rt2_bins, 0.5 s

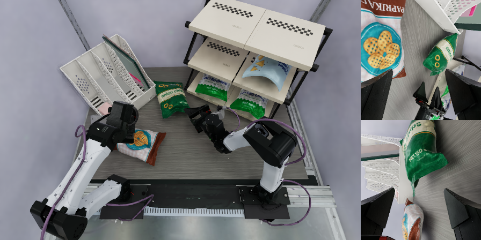R 361 12 95, 86 42 -28, -13 -34 -93, 86. L 256 259 207, 61 22 -76, 79 -11 61, 86. Camera -126 32 914, 49 3 -87, 1 -100 -2

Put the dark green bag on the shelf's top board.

0 130 136 126 158 147 124 0 128 128 128 128 128 128 0
